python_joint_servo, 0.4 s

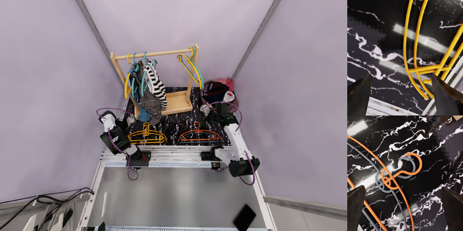R joints 7 57 58 -55 -31 -45, 234 -214 201, 44 57 -70, 85 -52 11, 85. L joints 38 81 58 -74 27 106, 192 405 96, 20 -42 -89, -91 -42 0, 72. Camera -180 12 952, 52 1 -86, 1 -100 -1
right.servo_j([0.114, 0.999, 1.004, -0.954, -0.537, -0.786])
right.gripper.move(0.085)
left.servo_j([0.665, 1.419, 1.007, -1.293, 0.466, 1.844])
left.gripper.move(0.072)

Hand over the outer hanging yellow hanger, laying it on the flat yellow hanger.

left.servo_j([0.718, 1.401, 1.137, -1.498, 0.447, 1.937])
left.gripper.move(0.085)
